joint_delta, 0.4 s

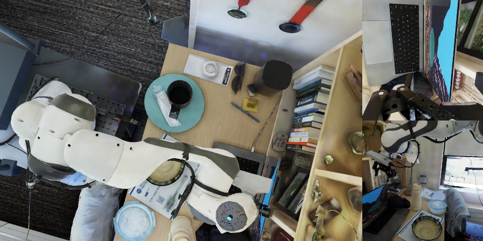R joints -4 19 -2 -92 4 132 78, 744 -65 348, 35 1 -94, 94 4 35, 89. Camera 468 56 1367, -3 7 -100, 95 30 -1

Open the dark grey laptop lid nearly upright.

R500503500504500496500500
